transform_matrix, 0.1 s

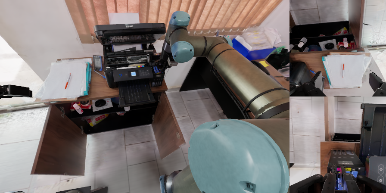R 605 -226 479, 13 1 -99, -6 100 0, 10. L 374 371 627, 48 2 -88, 0 100 3, 87. Camera 89 -4 988, 54 -14 -83, -14 -99 7
right matrix: -0.990 -0.065 0.128 0.605 -0.064 0.998 0.010 -0.226 -0.128 0.002 -0.992 0.479; gripper: 0.010
left matrix: -0.876 -0.001 0.483 0.374 0.011 1.000 0.023 0.371 -0.482 0.025 -0.876 0.627; gripper: 0.087

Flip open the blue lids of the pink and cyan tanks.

right matrix: -0.972 -0.062 0.227 0.609 -0.059 0.998 0.018 -0.226 -0.228 0.004 -0.974 0.490
